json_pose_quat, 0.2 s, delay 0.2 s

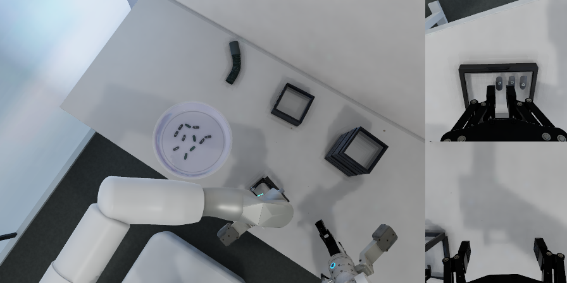R 469 -225 98, 36 12 -93, -30 -92 -24, 72. L 438 -29 31, 0 0 -100, 29 96 0, 13. Camera 397 95 1158, 11 7 -99, 53 -85 0
{"right": {"position": [0.469, -0.225, 0.098], "rotation": [0.094, -0.966, 0.171, -0.168], "gripper": 0.072}, "left": {"position": [0.438, -0.029, 0.031], "rotation": [0.000, 0.146, 0.989, 0.001], "gripper": 0.013}}

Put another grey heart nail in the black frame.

{"right": {"position": [0.469, -0.225, 0.097], "rotation": [0.093, -0.966, 0.171, -0.168]}, "left": {"position": [0.447, -0.002, 0.059], "rotation": [0.001, 0.004, 1.000, -0.001], "gripper": 0.012}}
